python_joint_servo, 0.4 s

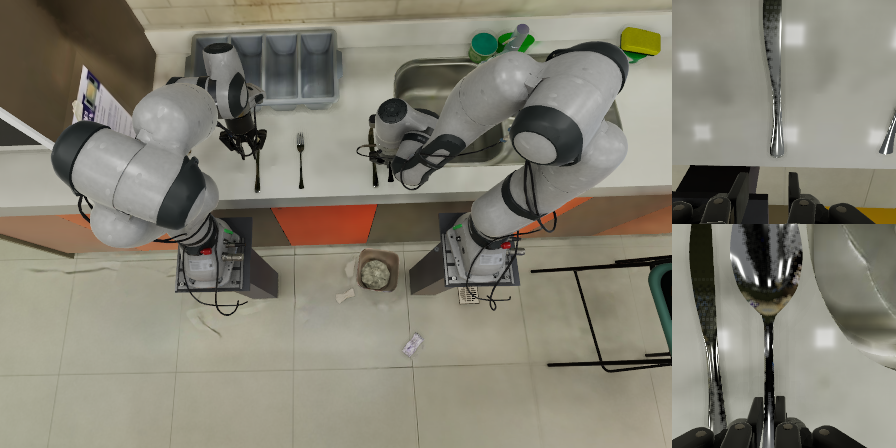R joints 25 0 24 -162 -16 159 64, 230 -158 56, 5 -11 -99, 0 -99 11, 13. L joints 22 -25 -50 -161 -31 121 -2, 236 282 131, -33 -1 -94, 2 -100 0, 32. Camera -291 13 1241, 26 1 -96, -2 -100 -1
right.servo_j([0.444, 0.001, 0.420, -2.834, -0.286, 2.768, 1.125])
right.gripper.move(0.013)
left.servo_j([0.385, -0.433, -0.865, -2.807, -0.539, 2.104, -0.034])
left.gripper.move(0.032)

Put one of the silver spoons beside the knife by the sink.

right.servo_j([0.438, 0.102, 0.387, -2.807, -0.458, 2.824, 1.257])
right.gripper.move(0.000)
